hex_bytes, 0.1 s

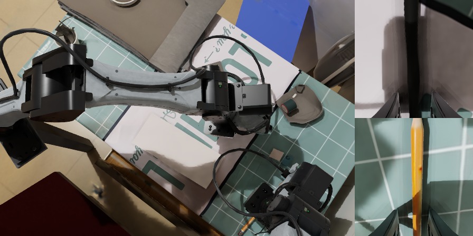R 191 809 -74, -1 100 0, 74 1 -67, 29. L 115 808 125, 24 97 -4, -17 0 -98, 30. Camera 822, 0 99 16, 100 0 0

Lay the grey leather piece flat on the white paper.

7FF7FE7BB7FC8637FFB418177F576E8057F67F5AE6
